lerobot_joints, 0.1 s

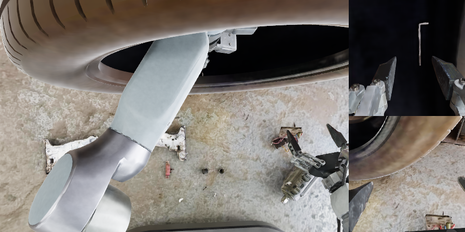R joints -113 72 28 122 12 -14 3, 304 -212 213, 81 11 -58, 13 -99 -2, 101. L joints 29 -82 9 -63 53 30 85, 483 32 118, -6 -12 -99, -100 -1 6, 46. Camera 304 201 849, 4 -16 -99, -1 -99 16
{"right_j1.pos": -113.2, "right_j2.pos": 72.3, "right_j3.pos": 27.8, "right_j4.pos": 121.7, "right_j5.pos": 12.4, "right_j6.pos": -13.9, "right_j7.pos": 3.1, "right_grip.pos": 100, "left_j1.pos": 28.6, "left_j2.pos": -82.0, "left_j3.pos": 9.4, "left_j4.pos": -62.7, "left_j5.pos": 53.5, "left_j6.pos": 30.5, "left_j7.pos": 85.2, "left_grip.pos": 45}

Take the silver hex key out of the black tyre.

{"right_j1.pos": -113.2, "right_j2.pos": 72.3, "right_j3.pos": 27.8, "right_j4.pos": 121.7, "right_j5.pos": 12.4, "right_j6.pos": -13.9, "right_j7.pos": 3.1, "right_grip.pos": 100, "left_j1.pos": 25.8, "left_j2.pos": -84.6, "left_j3.pos": 10.1, "left_j4.pos": -54.7, "left_j5.pos": 53.3, "left_j6.pos": 29.5, "left_j7.pos": 85.7, "left_grip.pos": 44}
